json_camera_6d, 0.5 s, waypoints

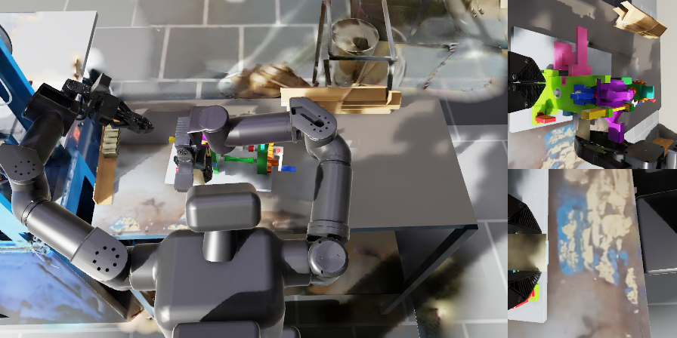R -173 27 1358, 1 45 90, -100 -7 4, 45. L -329 -128 1376, 82 36 45, -9 85 -52, 0. Camera 1276, 0 -52 -85
{"right": {"position": [-0.173, 0.027, 1.358], "rotation": [-0.081, 0.893, -0.444, -0.997, -0.070, 0.042], "gripper": 0.045}, "left": {"position": [-0.329, -0.128, 1.376], "rotation": [0.568, -0.383, -0.728, -0.094, 0.849, -0.520], "gripper": 0.000}}

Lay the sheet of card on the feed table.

{"right": {"position": [-0.173, 0.026, 1.358], "rotation": [-0.085, 0.893, -0.442, -0.996, -0.073, 0.044], "gripper": 0.060}, "left": {"position": [-0.329, -0.127, 1.376], "rotation": [0.568, -0.383, -0.729, -0.094, 0.849, -0.520], "gripper": 0.000}}
